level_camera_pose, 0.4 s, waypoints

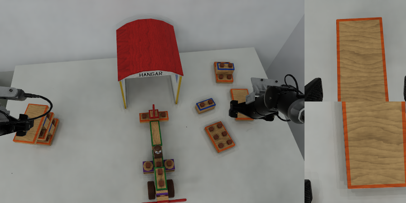R 314 722 375, -5 95 30, 99 8 -7, 92. L -374 598 285, 6 87 48, 99 0 -11, 74. Camera 772, 0 86 51, 100 0 0
R579681344495595530599508493092 L407650321506587548599500489074

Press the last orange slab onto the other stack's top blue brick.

R582678353499591542600502499094 L407650321506587548599500489075
